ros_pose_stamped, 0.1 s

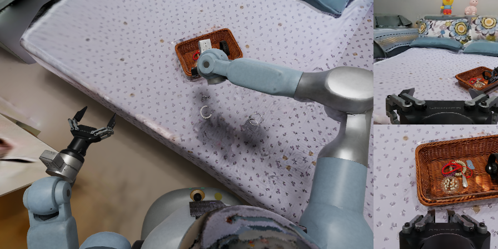R 646 -32 104, 46 8 -88, 18 -98 1, 22. L 419 318 264, 92 -29 -26, -29 -96 3, 104. Camera 123 46 926, 33 -2 -94, -5 -100 0
right_pose: {position: {x: 0.6463, y: -0.0322, z: 0.1038}, orientation: {x: -0.967, y: -0.087, z: -0.239, w: 0.017}}
right_gripper: {position: 0.0217}
left_pose: {position: {x: 0.4190, y: 0.3179, z: 0.2638}, orientation: {x: 0.787, y: -0.109, z: 0.599, w: 0.101}}
left_gripper: {position: 0.1036}

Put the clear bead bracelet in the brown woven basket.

right_pose: {position: {x: 0.6084, y: -0.0320, z: 0.0955}, orientation: {x: -0.968, y: -0.095, z: -0.230, w: 0.018}}
right_gripper: {position: 0.0215}
